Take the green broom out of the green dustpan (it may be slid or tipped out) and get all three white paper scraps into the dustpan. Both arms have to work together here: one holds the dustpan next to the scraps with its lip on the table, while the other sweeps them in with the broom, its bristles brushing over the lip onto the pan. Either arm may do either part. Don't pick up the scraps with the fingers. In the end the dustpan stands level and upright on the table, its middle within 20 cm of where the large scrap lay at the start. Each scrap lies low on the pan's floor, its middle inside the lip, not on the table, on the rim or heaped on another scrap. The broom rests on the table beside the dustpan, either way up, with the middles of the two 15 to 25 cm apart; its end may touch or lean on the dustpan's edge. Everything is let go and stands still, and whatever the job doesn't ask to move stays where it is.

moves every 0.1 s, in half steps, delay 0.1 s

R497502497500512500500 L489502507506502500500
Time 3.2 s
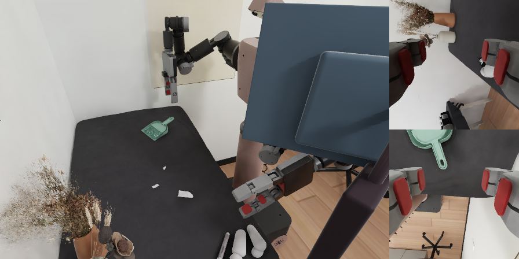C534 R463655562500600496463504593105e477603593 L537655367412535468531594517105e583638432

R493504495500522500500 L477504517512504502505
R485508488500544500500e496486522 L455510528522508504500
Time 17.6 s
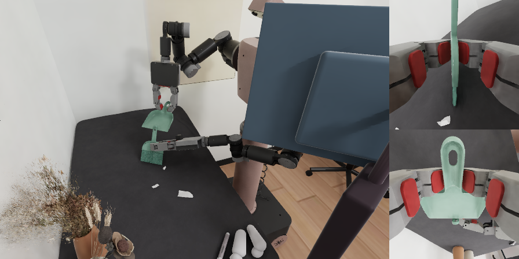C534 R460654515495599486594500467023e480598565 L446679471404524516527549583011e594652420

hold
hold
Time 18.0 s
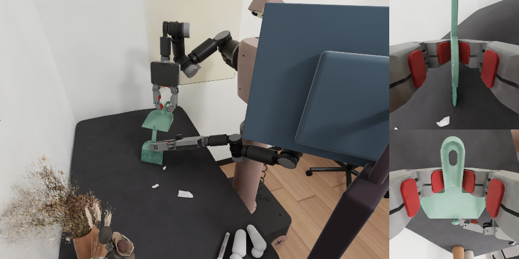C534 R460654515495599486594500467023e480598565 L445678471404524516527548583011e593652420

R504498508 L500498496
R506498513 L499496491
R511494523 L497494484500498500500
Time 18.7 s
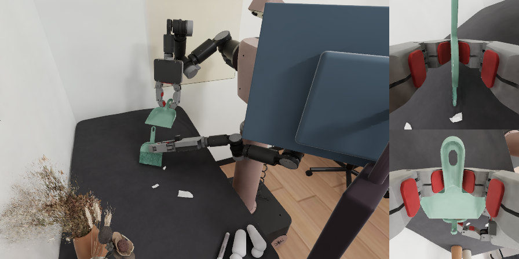C534 R463652521494599485595501468023e479600566 L445676466404525514524548584011e595652420

R504536465498496499500e501516509 L519482415507486498500e535512486
R503552452497494501500 L525484411507484498500
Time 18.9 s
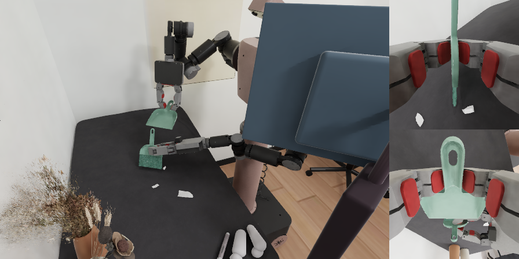C534 R464655518495598483595500470023e479602568 L446674456404525509520545587011e599653419

R505566440499494502500 L530486409507484498500
R507580436500494500500 L533492412507484498500
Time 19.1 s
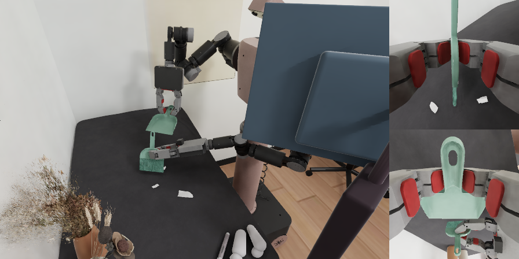C534 R464661512494598483596501472023e480605567 L449672447403525504515543589011e603654418

R508588434501494498500 L534496415507484498500
R509582448 L531500422507486498500
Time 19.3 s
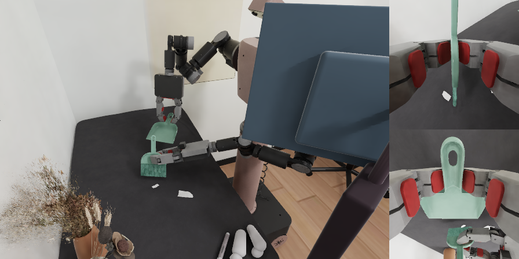C534 R464667507494598482596501473023e482608566 L452671440403525500511541591011e607655417

R508574460503496499500 L528502431504488500500
R508562478 L524508443504490500500
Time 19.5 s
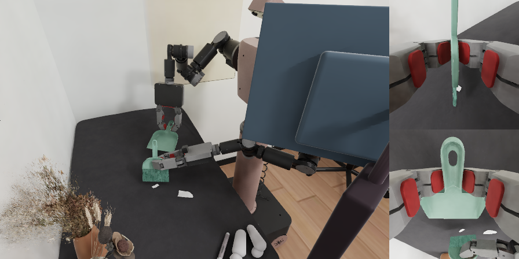C534 R465678500495598483597500475023e484612564 L456671430403526495505538592011e611655416

R509550493504498500500 L518512451504492500500e526498504
R505538491507498498500 L513514466503494499500e519498505
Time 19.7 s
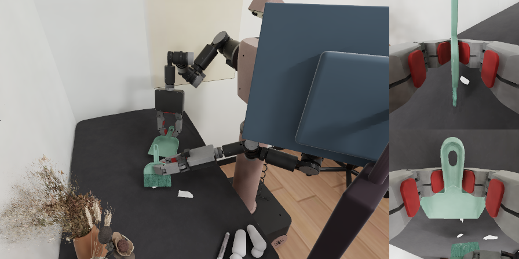C534 R466684498496599484597500476023e485614563 L458672424404526492502537593011e614655415

R503530482507498498500 L511518472
R500520483e515500471 L506512483500498500500
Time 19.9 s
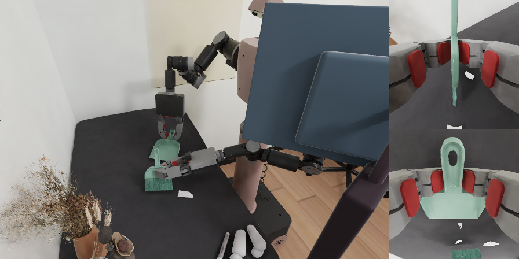C534 R466689497497599486597500477023e486615561 L459673420404526490500536593011e616655416

R498512489503498499500e514502473 L504510491
R501504492 L501506498
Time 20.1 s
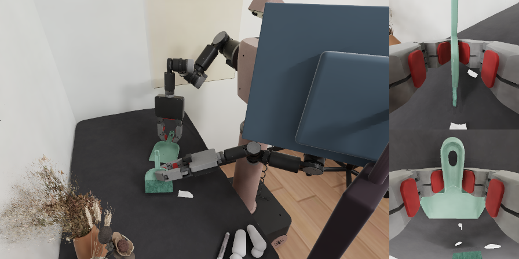C534 R466690495496599488597501478023e488615558 L460674418404526489499536593011e616655415

hold
hold
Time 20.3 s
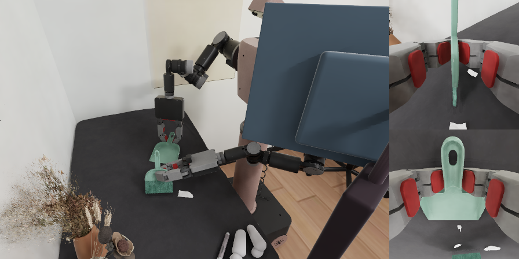C534 R466691495497599488598500478023e488615557 L460674418404526489499536593011e617655415

hold
R500500500502500501500 L501504498
R498500499504500500500 L500510496
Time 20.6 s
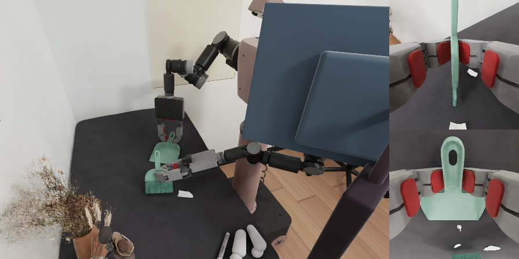C534 R466691495497599489598500478023e488614557 L460675418404526489499536593011e617655415

R499498497 L499518497
R498496499504500500500 L499524502
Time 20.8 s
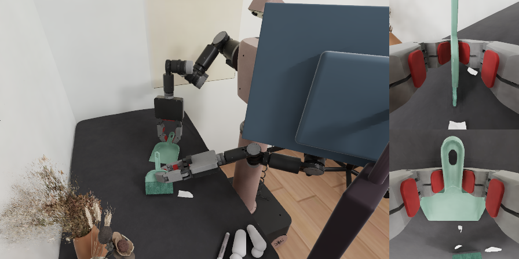C534 R466691494497599490598500478023e489613556 L460676418404526489499536593011e617655414

R500500500 L497518518
L494512534500504500500
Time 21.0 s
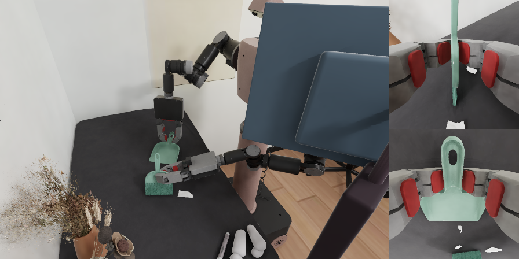C534 R466690494498600491598500478023e489613555 L460678419404526489499537593011e616655414

L492508550502506501500
L491502559500506500500
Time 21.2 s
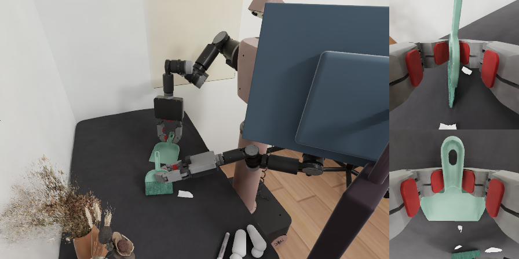C534 R466690494498600491598500478023e489612554 L459679423404526490501537593011e615655415

L491500559500508500500
L491500559503508499500
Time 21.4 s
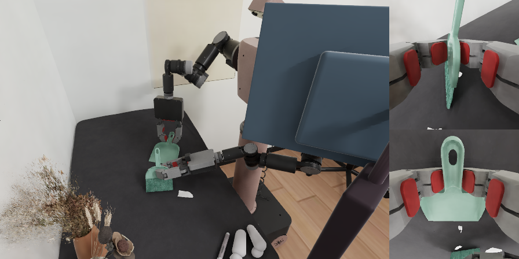C534 R466690494498600491597500478023e489612554 L458680429404526493503537593011e614655416

L492500561503506499500e487496523
L495500560502506501500
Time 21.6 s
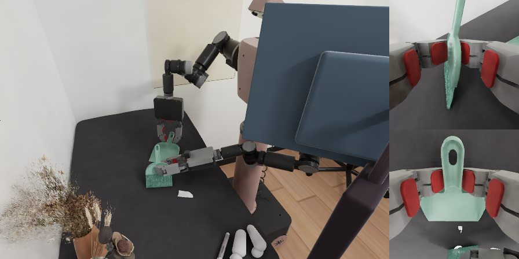C534 R466690494498600491597500478023e489612554 L457680435404526496506537593011e612655418

L495500558500508500500
L495500560500508500500
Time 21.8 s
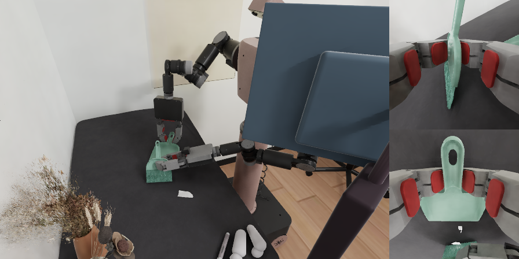C534 R466690494498600491597500478023e489612554 L456680442403526498508537593011e611655420

L498500561502506501500
L502500563500506500500
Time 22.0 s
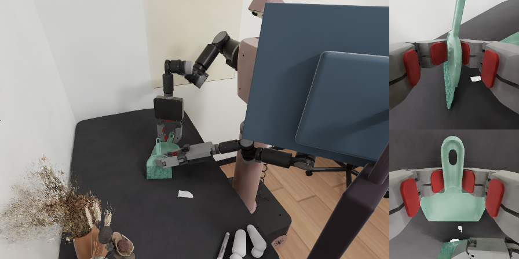C534 R466690494498600492597500478023e489612554 L456680448403526501511537592011e610654421

L507500562500508500500
L507500560502508501500
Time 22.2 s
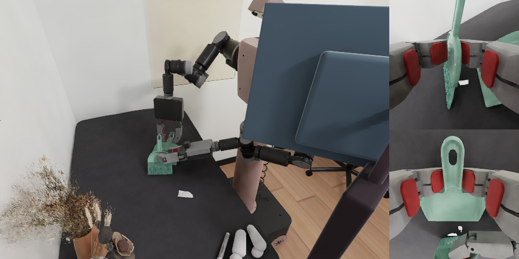C534 R466690494498600492597500478023e489612554 L456680453403526503512537592011e609654422

L509498557507506498500
L509496555514506497500
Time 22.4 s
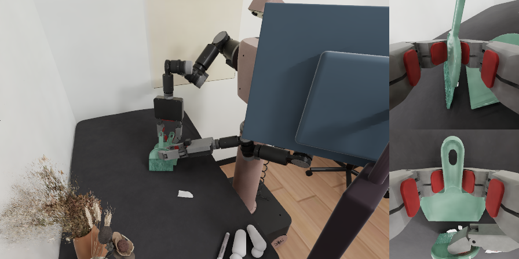C534 R466690494498600492597500478023e489612554 L457680461404526506516537592011e608653424

L507492543526504495500e502498505
L506490534534502494500
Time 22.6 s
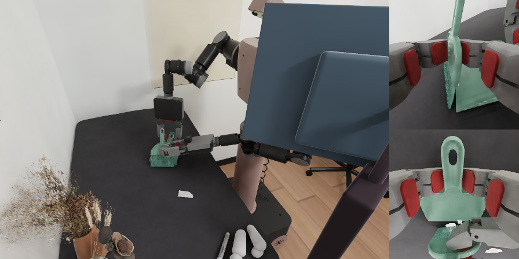C534 R466690494498600492597500478023e489612554 L458679466404527510518530594011e608653425

L508490531539502493500
L507492526540500491500
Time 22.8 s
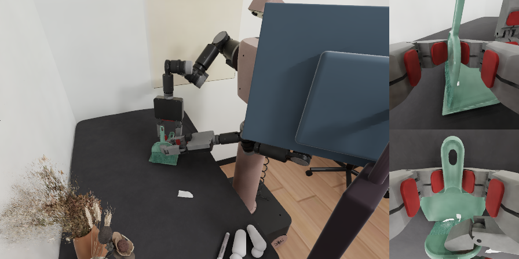C534 R466690494498600492597500478023e489612554 L458677470405527514519516597011e609653426

L504488517526498495500
L503486510511500498500
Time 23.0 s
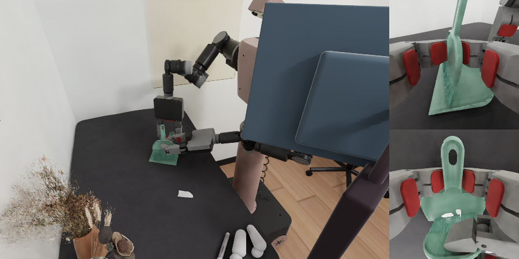C534 R466690494498600492597500478023e489612554 L459676472405527517519505598011e610653427

L498480493494500500500
L496472477482500504500
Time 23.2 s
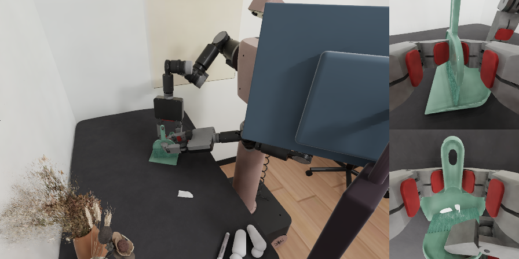C534 R466690494498600492597500478023e489612554 L459675473406528518519502598011e610653428

R503498499497500501500 L495474479483500504500e492504486
R508498496496500500500 L495482485486500503500e492504488
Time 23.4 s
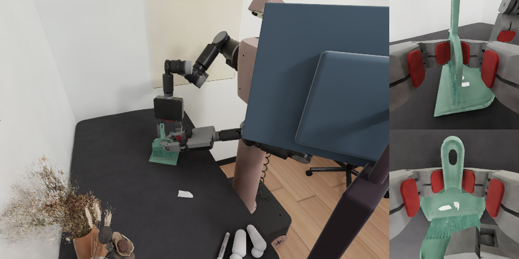C534 R466690494498600491598500478023e489612554 L459672470405528516519509598011e610653428

R517500494493498502500 L504490482491500501500
R523500489490498503500 L512496474497498501500
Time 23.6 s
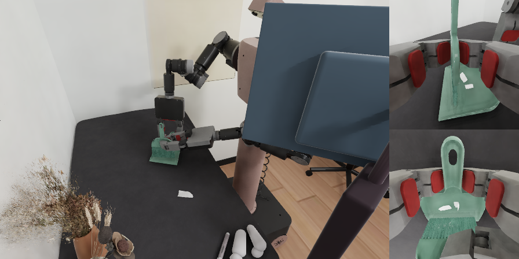C534 R467689493497599488598500479023e489614555 L459671468405528515519514597011e609653426

R532500482491496501500 L525502456496494500500
R541500477491494501500 L535502436492490499500
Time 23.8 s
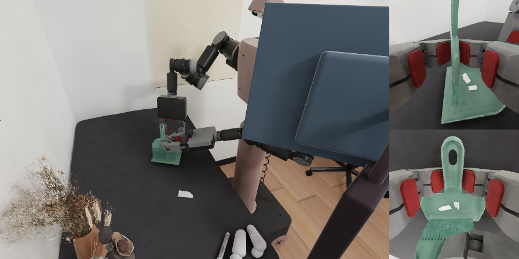C534 R470689491496599485598500480023e490617557 L460670465405528513518515597011e611653425

R545500472496492500500e526524482 L541504424492488499500e559498503
R546500468498492499500e528512470 L545502421491488501500e564494505
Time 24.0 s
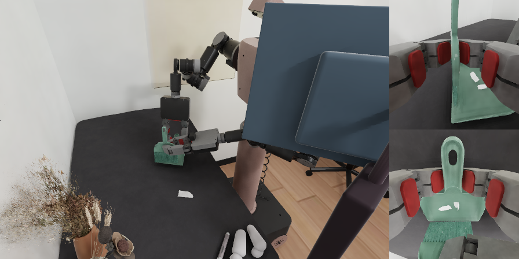C534 R474689489496598482598501482023e491619556 L464670457404528508514518597011e616654424

R551498461500490500500 L546504417491488501500
R549498465502490501500 L546504417491488501500
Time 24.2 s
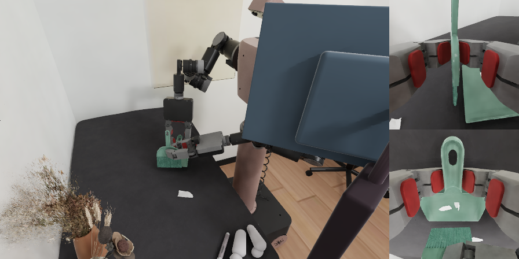C534 R478689487497598482599500484023e494621554 L468670451404528504510520597011e621653425

R546498468503492499500 L546504417490488498500e558486500
R544500469503492499500 L544504416490488498500e559482509
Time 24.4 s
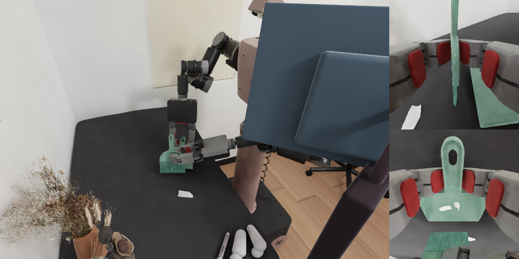C534 R484689482497599483599501488023e496620550 L474670440404528498505525597011e629652423

R536500473506494500500 L544504416492488499500
R530500477509496499500 L546504417491488501500
